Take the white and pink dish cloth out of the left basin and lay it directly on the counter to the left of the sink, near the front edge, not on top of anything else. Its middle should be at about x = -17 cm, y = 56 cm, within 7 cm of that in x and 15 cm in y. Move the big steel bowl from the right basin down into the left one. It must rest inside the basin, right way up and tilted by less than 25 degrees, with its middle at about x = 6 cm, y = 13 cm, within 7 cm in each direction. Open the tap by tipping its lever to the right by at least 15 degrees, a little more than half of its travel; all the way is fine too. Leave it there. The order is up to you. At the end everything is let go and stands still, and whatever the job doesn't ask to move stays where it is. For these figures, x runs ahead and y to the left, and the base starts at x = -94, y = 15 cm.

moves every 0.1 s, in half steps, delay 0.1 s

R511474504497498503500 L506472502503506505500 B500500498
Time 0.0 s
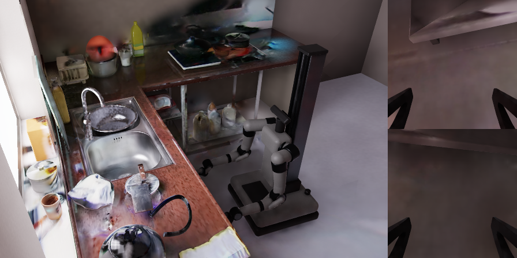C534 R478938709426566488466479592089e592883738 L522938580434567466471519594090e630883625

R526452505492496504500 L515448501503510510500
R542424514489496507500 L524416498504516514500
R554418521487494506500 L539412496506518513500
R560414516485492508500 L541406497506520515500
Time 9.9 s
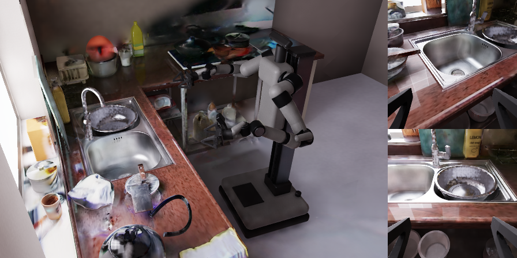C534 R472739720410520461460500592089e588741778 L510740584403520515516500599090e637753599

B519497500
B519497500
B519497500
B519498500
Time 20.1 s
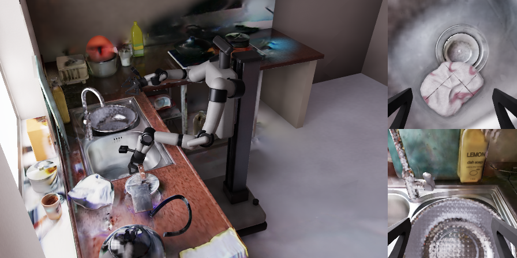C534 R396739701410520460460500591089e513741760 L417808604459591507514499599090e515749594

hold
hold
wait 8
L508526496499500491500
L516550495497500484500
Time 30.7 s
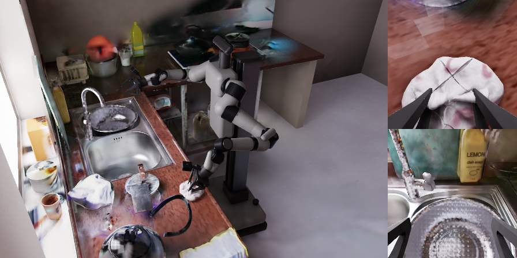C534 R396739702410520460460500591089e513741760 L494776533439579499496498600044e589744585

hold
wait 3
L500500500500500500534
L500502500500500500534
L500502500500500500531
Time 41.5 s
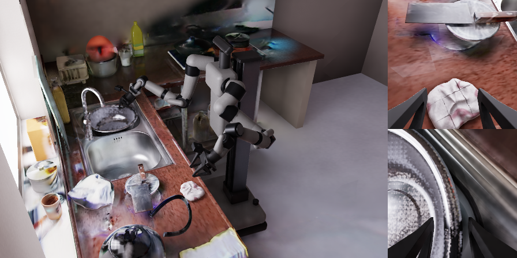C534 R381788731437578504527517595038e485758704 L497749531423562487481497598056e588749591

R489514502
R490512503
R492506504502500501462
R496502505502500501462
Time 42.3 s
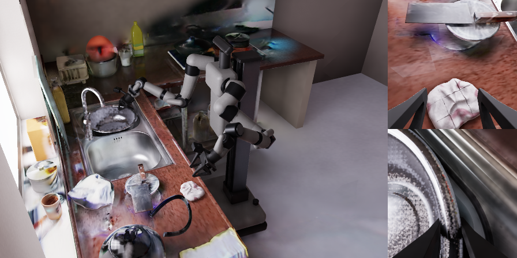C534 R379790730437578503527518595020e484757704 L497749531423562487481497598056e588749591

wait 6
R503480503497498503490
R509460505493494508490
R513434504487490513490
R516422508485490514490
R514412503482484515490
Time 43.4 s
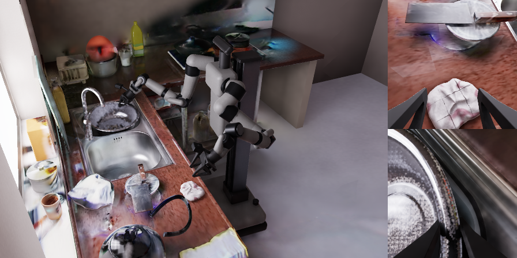C534 R381782731433574496522524595019e485758707 L497749531423562487481497598056e588749591

R512408496482478517490
R513404498483478518490
R515404499483478518490
R515402494480478516490
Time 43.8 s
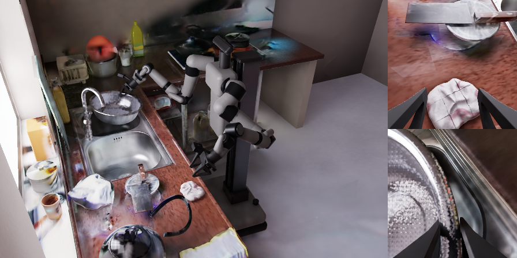C534 R384764731427565479506537593019e486757715 L497749531423562487481497598056e588749591

R514396496478478516490
R509436505490488509490
R503478510
hold
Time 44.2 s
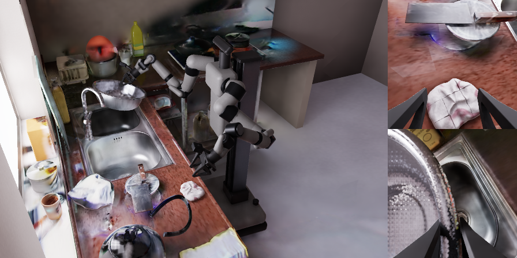C534 R386748732425555464492546588019e486753726 L497749531423562487481497598056e588749591

R504504495
R504502495
R503504497
R501502496
R501502496
hold
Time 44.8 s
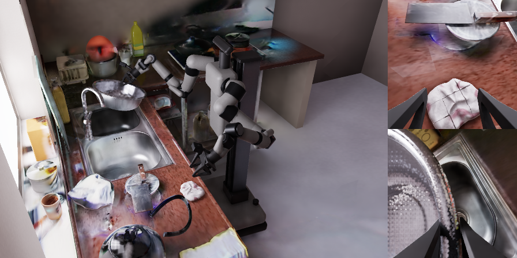C534 R386748732425555464492546588019e486753726 L497749531423562487481497598056e588749591

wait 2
R505502472502494501490
R508502444506490502490
R512502422508486503490
R511500424507486504490
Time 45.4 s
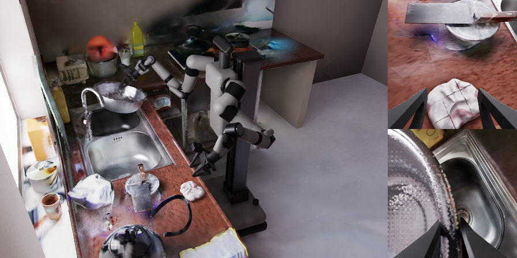C534 R387749725426556462488544589019e487754725 L497749531423562487481497598056e588749591

R511500430509486505490
R508500456505492504490
R506502456506492502490
R507502448508492503490
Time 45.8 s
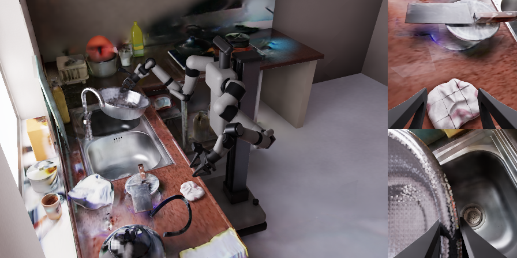C534 R389749712429557458479540589019e488757722 L497749531423562487481497598056e588749591

R509500423507488504490
R506500451503492503490
R506500458503494503490
R505500447505496504490
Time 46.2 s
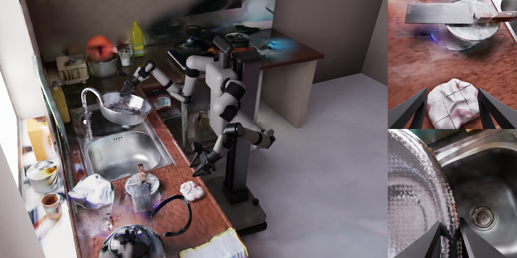C534 R391749700432557455472536589019e488758718 L497749531423562487481497598056e588749591

R507500422503492503490
R503498448501494503490
R499496458501496503490
R499494447503498503490
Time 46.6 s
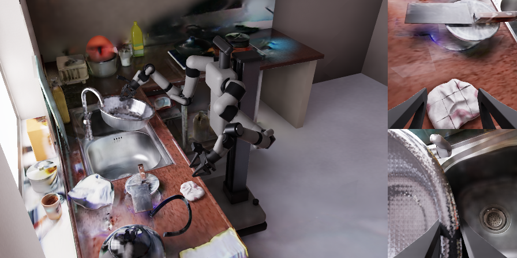C534 R392750688434558453467534588019e488759713 L497749531423562487481497598056e587749591

R502492420501492504490
R499486445498494506490
R496488456
R494490447501500504490
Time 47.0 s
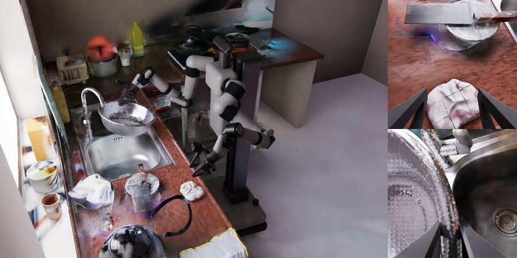C534 R393751677436558450464534587019e488760707 L497749531423562487482497598056e587749591

R498488419499494504490
R495486446497496503490
R494492456
R495500446501500503490
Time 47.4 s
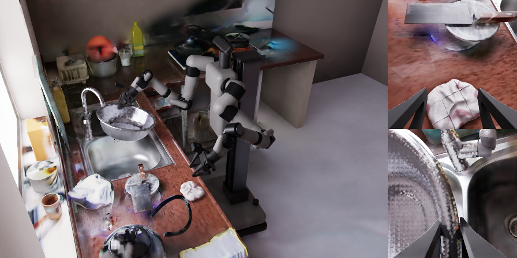C534 R394750665437558449461533586019e487760701 L497749531423562487482497598056e587749591

R499502422
R498496449e501498454
R497512465502504501490e513504449
R504530457503506499490
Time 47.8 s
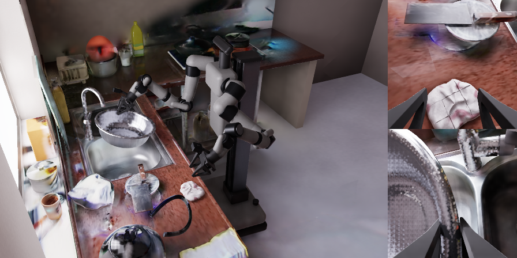C534 R393752655437559450461531587019e488760694 L497749531423562487482497598056e587749591

R513548437503506497490
R506532464503506499490
R503542492508512496490
R503554497509518497490e535512459
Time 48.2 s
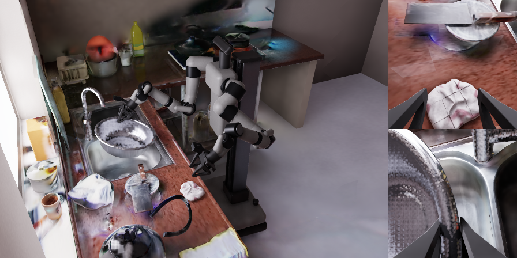C534 R395760646437563454464529589019e492761687 L497749531423562487482497598056e587749591

R509570486510520495490e545512448
R510550482502510494490
R506544489504510495490
R499546496509516499490
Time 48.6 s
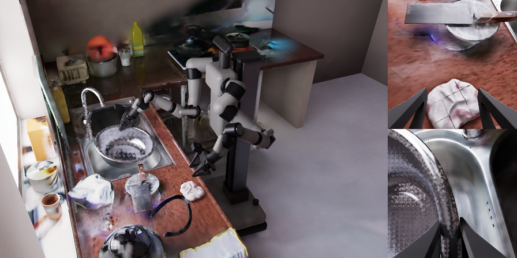C534 R397772645436568465475524594019e499763681 L497749531423562487482497598056e587749591

R506564489510516495490
R509578492511512493490e532500460
R505572497512512496490e527496458
R503552491508508496490
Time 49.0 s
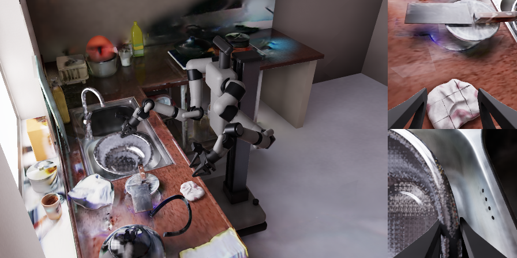C534 R398786645435573479486515598019e503763676 L497749531423562487482497598056e587749591

R501550484508504496490
R496558494513506498490
R496550501511506497490e508490469
R498548506509506497490e509488467
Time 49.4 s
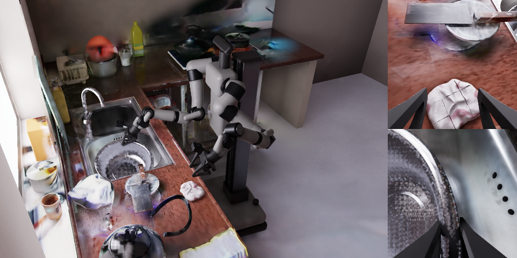C534 R399798643437577487489508599019e504762672 L497749531423562487482497598056e587749591

R496540501504504499490
R497538497506502500490
R502534501507500498490
R505538510508500496490e504496487
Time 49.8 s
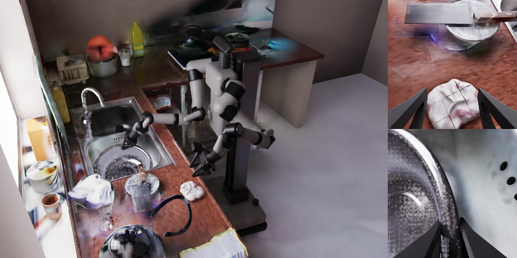C534 R397804643437577491492505600019e505760668 L497749531423562487482497598056e587749591

R504536512509500497490e505496485
R506538513508502496490
R505532510507502498490
R503528511506500500490
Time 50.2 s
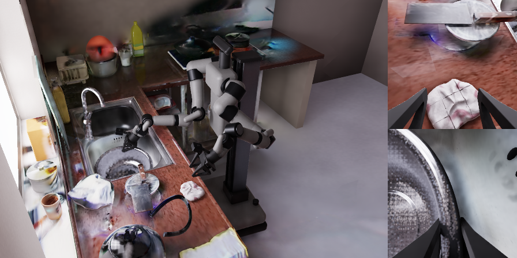C534 R398809644438578493492503600020e505759667 L497749531423562487482497598056e587749591

R502526513506500500490
R502526513508500501490
R502524513509502499490
R502520513507502498490
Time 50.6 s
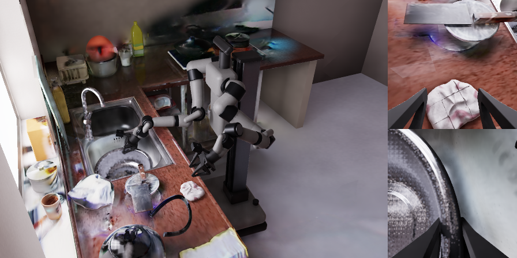C534 R398811644438578493492502600021e505760667 L496749531423562488482497598056e587749591

R501514515506502500490
R499510515508502501490
R499508515506502500490
R499510515506502500490
R499510515508502501490
R501510515508502501490
R501510515506502500490
R501508515506502500490
R501508515506502500490
R499508515506502500490
R499508515506502500490
R501510515508502501490
R501510515508502501517
R501510515506502500517
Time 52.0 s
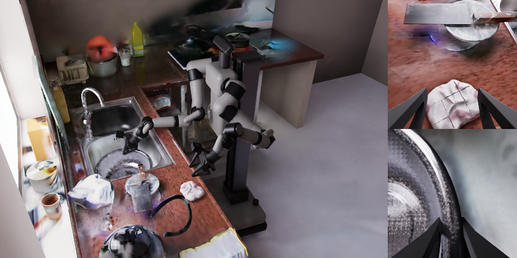C534 R398813644439579494492502600022e505759667 L496749531423562488482497598056e587749591

R501508515506502500515
R499504508
R500504506
R501504504
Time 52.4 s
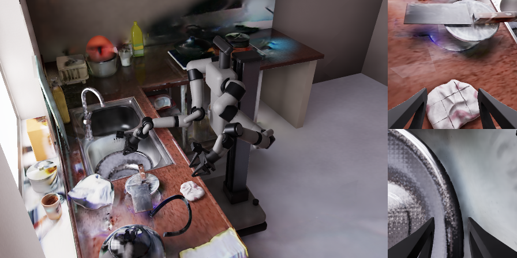C534 R398813645439579496493499600037e505760667 L496749531423562488482497598056e587749591

R501504503
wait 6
R500474500499496502500
R502446501501492504500
R501412498497488508500
R503404497497488508500
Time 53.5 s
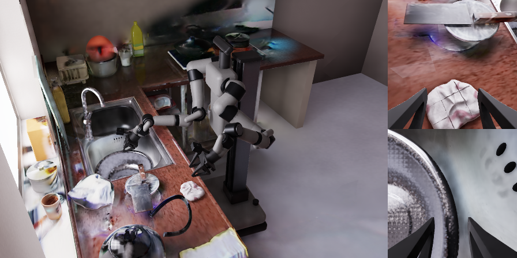C534 R398806646437578495491498600037e506760668 L496749531423562488482497598056e587749591

R496400507499488510500
R489400509496486513500
R467394523495490522500e482504522
R453394527494492525500e476502522
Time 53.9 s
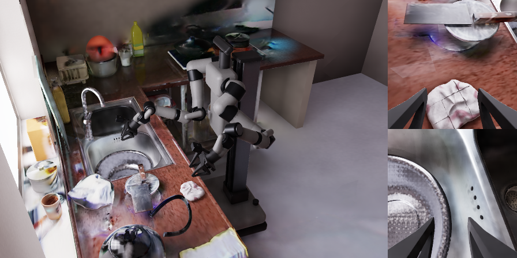C534 R396786649431572490484499599037e505762672 L496749531423562487482497598056e587749591

R447402533492492525535
R441404539491494527535
R434418546492496529522
R429426542492496529500
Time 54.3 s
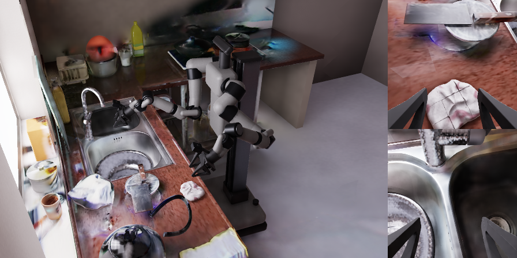C534 R385767657420558485482499598069e499762677 L496749531423562487482497598056e587749591

R433450543494498523500
R439466532494498519500
R448482518496496513500
R441490508496498511500
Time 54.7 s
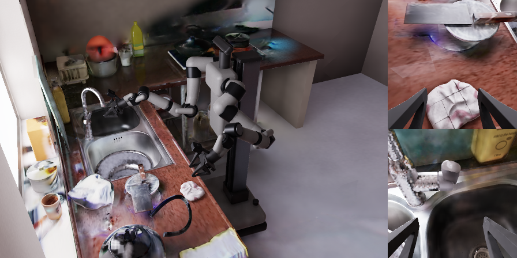C534 R372758667412544485483499599071e493760680 L496749531423562487482497598056e587749591

R435492491497498509500
R441494482496496507500
R466488482496496505500
R473488480497498503500
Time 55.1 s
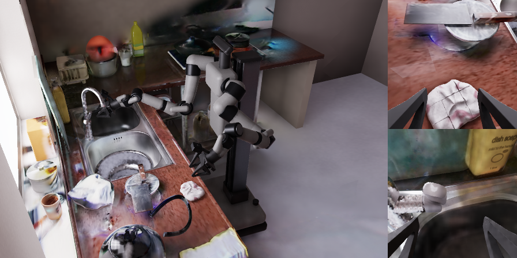C534 R361759669409540485483498599071e487756680 L496749531423562487482497598056e587749591

R472496478
R473498480
R478494484497498503500
R482494485
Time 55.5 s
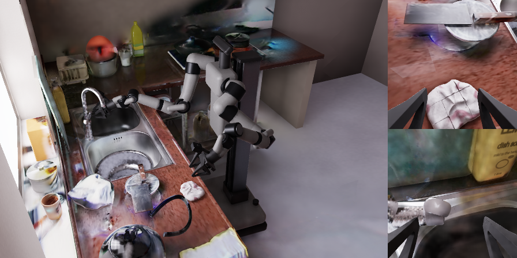C534 R356759666409539485483498598071e483752678 L496749531423562487482497598056e587749591

R484498486
R485496487
R485494487
R484494486
